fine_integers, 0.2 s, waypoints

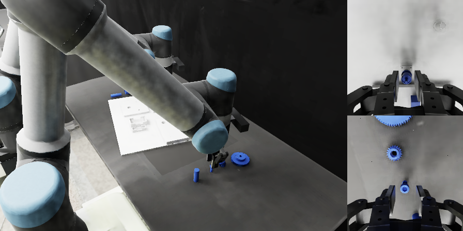R 484 -280 56, 0 0 -100, -31 -95 0, 27. L 598 154 44, 1 0 -100, -31 -95 0, 21. Camera 19 -702 660, 49 66 -57, 81 -59 0
48408,-27981,5595,31004,-4928,-21,2673,59789,15429,4429,31018,-4963,99,2096

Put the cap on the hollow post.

48378,-28028,5559,30986,-4961,-7,2660,59801,15424,4436,30994,-4939,226,2361
